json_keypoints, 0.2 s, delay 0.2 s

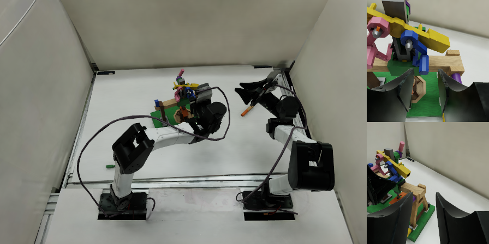R 378 -193 305, 63 74 24, 76 -65 0, 33. L 382 -13 232, 95 31 -6, 31 -95 8, 36. Camera -191 23 964, 53 2 -85, -1 -100 -3
{"right": {"points": [303.0, -281.9, 275.9, 358.1, -175.9, 304.8, 398.3, -209.9, 304.6]}, "left": {"points": [268.2, -50.3, 239.7, 390.8, -39.7, 234.5, 373.5, 12.9, 230.3]}}

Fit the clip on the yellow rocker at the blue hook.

{"right": {"points": [303.0, -281.9, 275.9, 358.0, -175.8, 304.9, 398.4, -210.0, 304.7]}, "left": {"points": [227.3, -2.7, 260.1, 347.4, 16.7, 241.0, 326.1, 68.2, 240.1]}}
